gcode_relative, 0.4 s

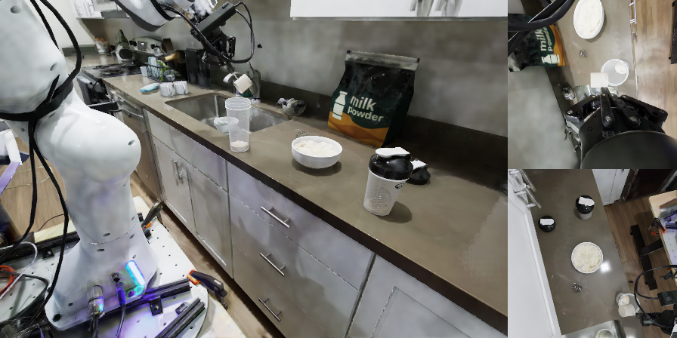R 495 249 288, 50 -12 -86, -83 20 -52, 3. Camera -23 -494 432, 55 66 -51, 77 -64 0

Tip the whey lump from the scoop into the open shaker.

G91 G1 X-8.1 Y2.1 Z-4.8 A-1.8 B-6.1 C0.1 S0.3
